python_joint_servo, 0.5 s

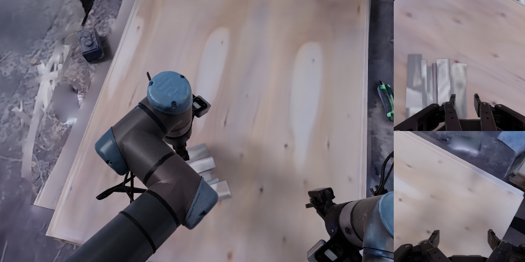R joints 85 -93 107 -104 -90 -123, 470 -240 240, 0 1 -100, -88 -48 0, 87. L joints 59 -68 87 -109 -90 31, 606 122 175, 0 1 -100, 88 48 0, 38. Camera 395 24 907, 34 8 -94, 22 -98 0
right.servo_j([1.479, -1.620, 1.859, -1.811, -1.577, -2.146])
right.gripper.move(0.087)
left.servo_j([1.031, -1.189, 1.524, -1.895, -1.562, 0.542])
left.gripper.move(0.038)

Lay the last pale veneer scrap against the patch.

left.servo_j([0.886, -1.305, 1.474, -1.734, -1.561, 0.396])
left.gripper.move(0.087)
